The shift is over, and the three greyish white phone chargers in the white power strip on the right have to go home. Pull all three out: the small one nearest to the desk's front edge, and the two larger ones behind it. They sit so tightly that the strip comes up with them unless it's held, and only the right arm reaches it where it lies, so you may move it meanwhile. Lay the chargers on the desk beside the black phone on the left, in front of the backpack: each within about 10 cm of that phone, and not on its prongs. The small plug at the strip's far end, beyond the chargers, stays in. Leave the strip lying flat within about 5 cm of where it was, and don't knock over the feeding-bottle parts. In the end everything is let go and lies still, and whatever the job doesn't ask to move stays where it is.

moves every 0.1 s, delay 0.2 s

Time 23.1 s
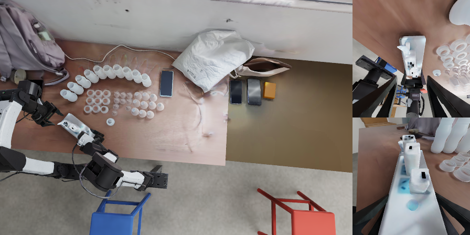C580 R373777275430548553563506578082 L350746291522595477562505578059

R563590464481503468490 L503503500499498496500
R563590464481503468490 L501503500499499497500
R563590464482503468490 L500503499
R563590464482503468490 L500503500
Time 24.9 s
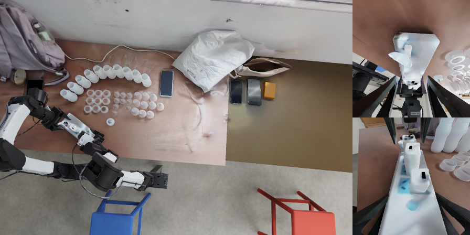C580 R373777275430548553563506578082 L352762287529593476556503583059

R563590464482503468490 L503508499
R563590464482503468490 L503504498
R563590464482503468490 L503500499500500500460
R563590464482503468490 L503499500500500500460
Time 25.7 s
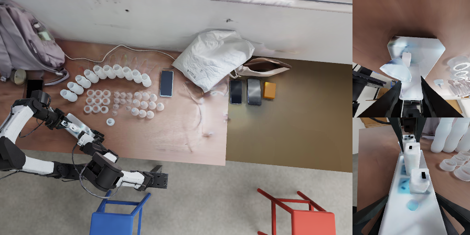C580 R373777275430548553563506578082 L353766287530593478555502583028

R563590464482503468490
R563590464482503468490
R563590464482503468490
R563590464482503468490
R563590464482503468490
R563590464482503468490
R563590464482503468490
R563590464482503468490
R563590464482503468490 L501495501
R563590464482503468490 L501490502
R563590464482503468490 L501483503
R563590464482503468490 L500477503
R563590464482503468490 L500463503
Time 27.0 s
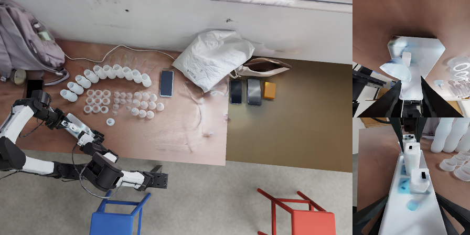C580 R373777275430548553563506578082 L353765287529593478555503583028

R563590464482503468490 L500453503
R563590464482503468490 L491454512510504503490
R563590464482503468490 L483454522519507506490
R563590464482503468490 L474461530526512510490
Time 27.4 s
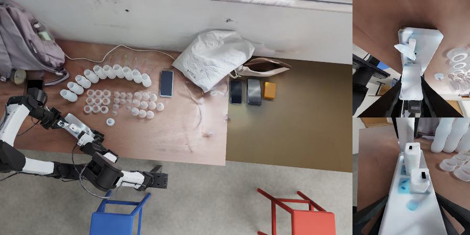C580 R373777275430548553563506578082 L353755286528592474555507583028

R563590464482503468490 L468468531529515513490
R563590464482503468490 L464482534529516515490
R563590464482503468490 L462490536529516516490
R563590464482503468490 L464499533527516517490
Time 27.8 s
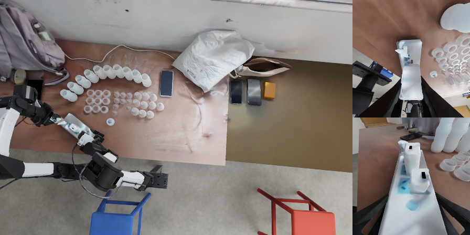C580 R373777275430548553563506578082 L346744295515599499565491576028

R563590464482503468490 L466507527525517517490
R563590464482503468490 L467509526524517518490
R563590464482503468490 L467509526523517518490
R563590464482503468490 L467509526523517518490
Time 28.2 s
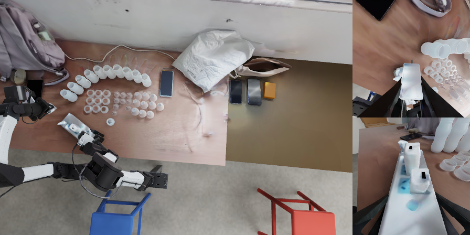C580 R373777275430548553563506578082 L337746306501596527576481562028

R563590464482503468490 L468509525523517518490
R563590464482503468490 L469509524522517518490
R563590464482503468490 L472509524521517518490
R563590464482503468490 L475509523520517517490
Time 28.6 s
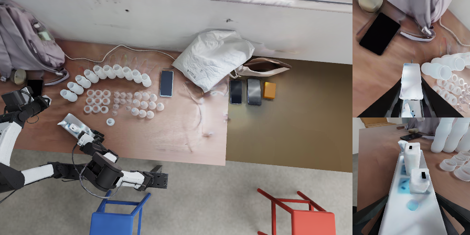C580 R373777275430548553563506578082 L327750317490583555587480545028

R563590464482503468490 L478513523518517515490
R563590464482503468490 L481520520516517514490
R563590464482503468490 L483523519515516513490
R563590464482503468490 L487528517514515512490
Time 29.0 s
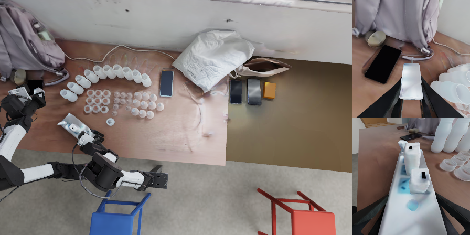C580 R373777275430548553563506578082 L318752327484561578595487529028

R563590464482503468490 L490532515512515511490
R563590464482503468490 L495542509508513509490
R563590464482503468490 L499548505506511507490
R563590464482503468490 L501544500503508505490
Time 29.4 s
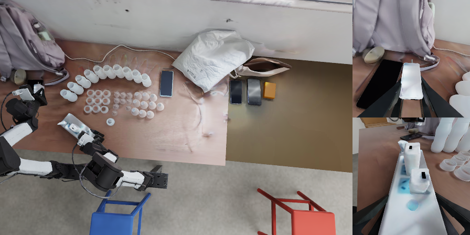C580 R373777275430548553563506578082 L312759335487542590599496516028

R563590464482503468490 L500538497500505502490
R563590464482503468490 L498524497500504502490
R563590464482503468490 L496516498501503502490
R563590464482503468490 L496509498
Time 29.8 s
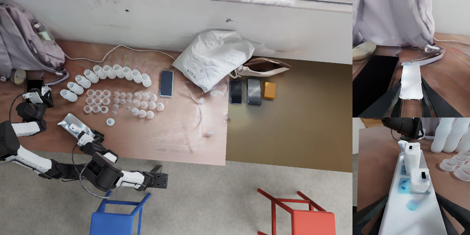C580 R373777275430548553563506578082 L313773336491539592600499510028

R563590464482503468490 L496506498
R563590464482503468490 L496502498
R563590464482503468490 L496502498
R563590464482503468490 L496502498
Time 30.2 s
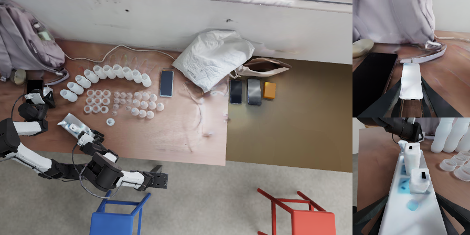C580 R373777275430548553563506578082 L313775336492538592600500509028

R563590464482503468490 L496502498
R563590464482503468490 L497503498
R563590464482503468490 L499502499
R563590464482503468490
R563590464482503468490
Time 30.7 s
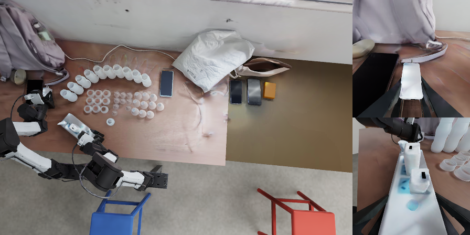C580 R373777275430548553563506578082 L312775336492538592600501508028

R563590464482503468490
R563590464482503468490 L499501500499499500525
R563590464482503468490 L499501500499499500525
R563590464482503468490 L499501500499499500521
